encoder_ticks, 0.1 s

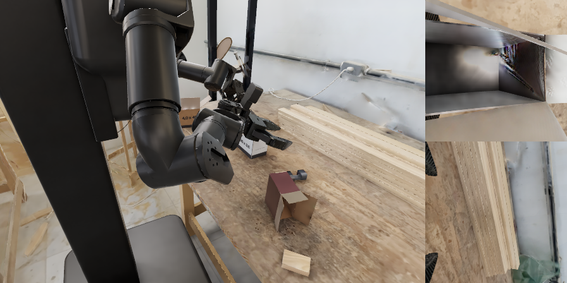R joints 11 -44 38 -129 -42 4 -68, 413 -234 174, 89 -27 -37, -29 -96 0, 95. L joints -37 32 -61 -91 2 34 -52, 416 19 16, 0 -54 -84, -100 0 0, 78. Camera -114 -754 576, 37 78 -51, 90 -43 0
2170,1544,2478,580,1567,2093,1269,95,1624,2417,1352,1016,2073,2436,1460,78

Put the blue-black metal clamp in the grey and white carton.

2170,1547,2480,585,1569,2092,1270,95,1624,2417,1352,1016,2073,2436,1460,71
